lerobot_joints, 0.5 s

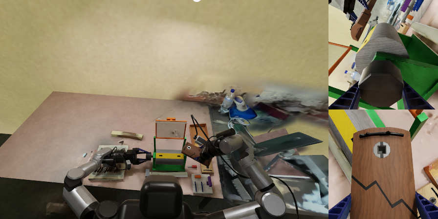R joints 55 -118 -87 -102 -130 75 -121, 385 -249 205, 29 46 -84, 86 -51 2, 84. L joints 113 149 98 -81 17 -64 98, 405 72 105, 0 -100 1, -45 -1 -89, 54. Camera -91 -22 1077, 70 -1 -71, 2 -100 3
{"right_j1.pos": 54.8, "right_j2.pos": -118.2, "right_j3.pos": -86.9, "right_j4.pos": -102.3, "right_j5.pos": -130.2, "right_j6.pos": 74.5, "right_j7.pos": -120.7, "right_grip.pos": 81, "left_j1.pos": 113.2, "left_j2.pos": 149.4, "left_j3.pos": 98.0, "left_j4.pos": -81.5, "left_j5.pos": 17.3, "left_j6.pos": -64.0, "left_j7.pos": 97.9, "left_grip.pos": 53}

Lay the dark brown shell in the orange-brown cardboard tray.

{"right_j1.pos": 57.8, "right_j2.pos": -122.2, "right_j3.pos": -83.3, "right_j4.pos": -90.1, "right_j5.pos": -126.3, "right_j6.pos": 74.4, "right_j7.pos": -116.4, "right_grip.pos": 58, "left_j1.pos": 113.2, "left_j2.pos": 149.4, "left_j3.pos": 98.0, "left_j4.pos": -81.5, "left_j5.pos": 17.3, "left_j6.pos": -64.0, "left_j7.pos": 97.9, "left_grip.pos": 29}
